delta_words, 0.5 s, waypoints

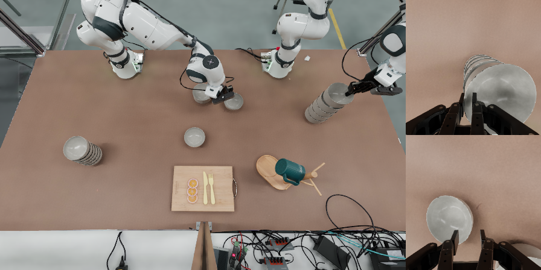R 120 962 602, 26 96 9, -92 27 -27, 41. L 753 810 535, -14 99 4, -99 -14 -3, 16. Camera 1047, 0 94 35, 100 0 0

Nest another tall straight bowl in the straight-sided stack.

R right 12 down 31 near 2 tipaway 0 open 1 L right 3 down 5 near 2 tipaway 1 tipleft 1 close 16
